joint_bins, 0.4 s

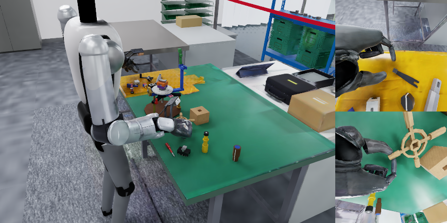R joints -1 -19 25 -84 20 -11 18, 378 -225 38, 30 56 -77, 88 -48 -1, 12, tips 61 135 57, 40 126 139, 26 99 68, 2 107 72, -20 113 68. L joints -12 15 22 -69 -23 -6 26, 425 513 58, 55 -33 -76, -52 -85 0, 35, tips 52 -123 93, 5 -135 149, -8 -97 68, -29 -99 69, -49 -97 67. Camera -161 -1176 768, 38 77 -51, 90 -44 0

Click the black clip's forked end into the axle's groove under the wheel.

101 108 135 102 107 187 133 0 128 128 128 128 128 128 128 128 128 128 128 128 128 128 128 128 128 128 128 128 128 128 89 128 128 128 128 128 128 128 128 128 128 128 128 128 128 128
